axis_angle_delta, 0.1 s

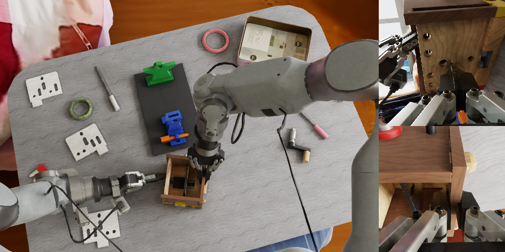R 331 -35 94, -46 18 -87, -37 -93 0, 9. L 378 61 82, 0 -97 -24, 0 24 -97, 0. Camera 106 63 1254, 31 -9 -95, -26 -97 0

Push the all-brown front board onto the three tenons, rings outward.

right position: -0.1 0.0 0.0; gripper: 1.9
left position: -0.1 -0.1 0.0; rotation: -0.56 0.61 -0.56 0.1
